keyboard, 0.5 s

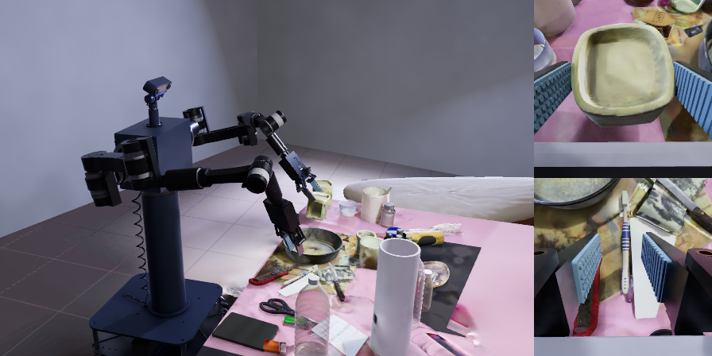R 93 765 1426, 30 91 27, 66 0 -75, 34. L 203 754 1843, 61 74 -28, -42 0 -91, 79. Base. Camera 880, 0 34 94, 100 0 0

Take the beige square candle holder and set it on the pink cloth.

L> d3 f16 w104 q20 l3 x10
